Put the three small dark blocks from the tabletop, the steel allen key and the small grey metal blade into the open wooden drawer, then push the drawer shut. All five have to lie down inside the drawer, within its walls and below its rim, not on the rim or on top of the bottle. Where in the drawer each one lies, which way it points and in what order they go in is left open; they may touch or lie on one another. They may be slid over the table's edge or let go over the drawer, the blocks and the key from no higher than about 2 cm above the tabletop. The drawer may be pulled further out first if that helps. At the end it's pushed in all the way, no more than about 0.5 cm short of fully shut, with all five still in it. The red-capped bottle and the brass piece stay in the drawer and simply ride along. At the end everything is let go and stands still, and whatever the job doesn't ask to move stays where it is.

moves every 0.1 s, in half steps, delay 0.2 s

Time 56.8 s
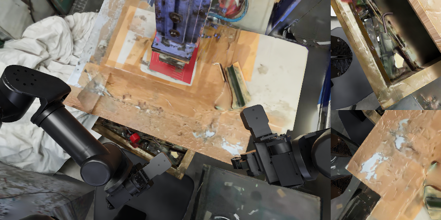C579 R557678248500600500596500529032e595584193 L486716239521597515559500419000e412627282

L528498545
L524498540
L519498531
L513498519
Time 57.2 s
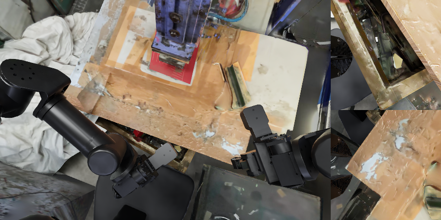C579 R557678248500600500596500529032e595584193 L490717245521597515559500419000e414624284

L510498516
L509498514
L512498517
L512498517
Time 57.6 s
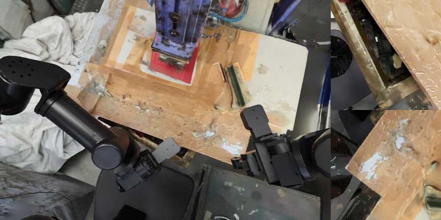C579 R557678248500600500596500529032e595584193 L492717249521597515559500419000e415622286

L510498518
L510498516
L508498512
L506498506
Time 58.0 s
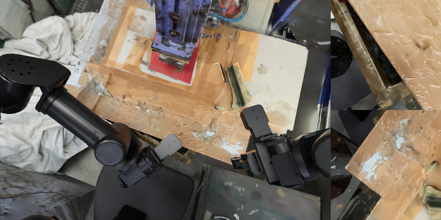C579 R557678248500600500596500529032e595584193 L493717251521597515559500419000e415621286

L504500505
L504498505
L504498505
L503498503
L503498503
L503500503
L503500503
L503498503
L503498503
L503500503
L503500503
L501498504
L494494487
L484490472
L478464459498500501540
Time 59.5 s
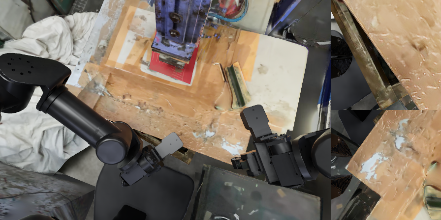C579 R557678248500600500596500529032e595584193 L494716252521597515558500419000e416621286

L471442451496502501540
L481418462496502501540
L488408477496502501538
L497418486497502499525
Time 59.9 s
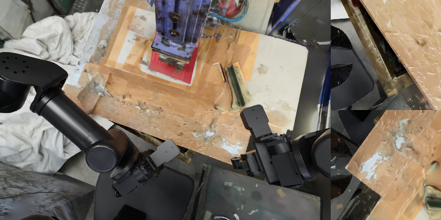C579 R557678248500600500596500529032e595584193 L490707247521596516559501419032e413620287

L497434491497502499515
L495464491498502501505
L496490493e504488505
L492502490
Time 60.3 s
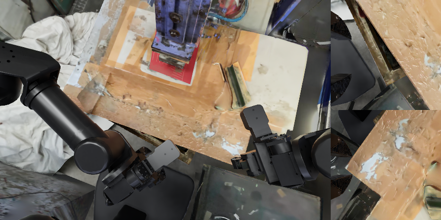C579 R557678248500600500596500529032e595584193 L490692245522596515559500419062e413615290

L492502490
L492504488
L492504488
L495502491
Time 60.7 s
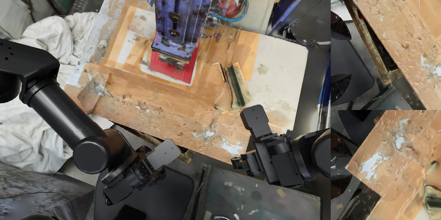C579 R557678248500600500596500529032e595584193 L490691246522596516559500419062e413613290

L496502493
L497502497
hold
hold
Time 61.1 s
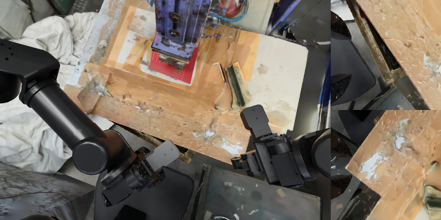C579 R557678248500600500596500529032e595584193 L490691245521597515558500419062e413614290

hold
hold
hold
hold
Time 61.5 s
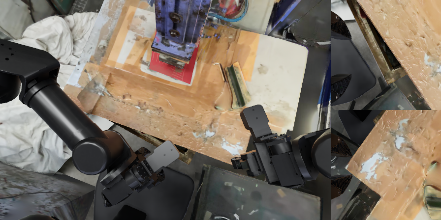C579 R557678248500600500596500529032e595584193 L490691245521597515558500419062e413614290

hold
hold
hold
hold
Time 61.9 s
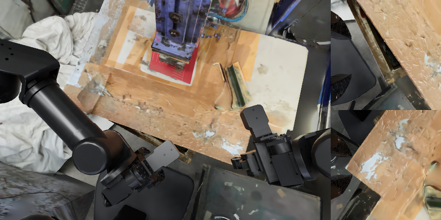C579 R557678248500600500596500529032e595584193 L490691245521597515558500419062e413614290

hold
hold
hold
hold
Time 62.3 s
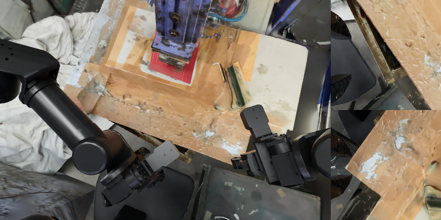C579 R557678248500600500596500529032e595584193 L490691245521597515558500419062e413614290

done
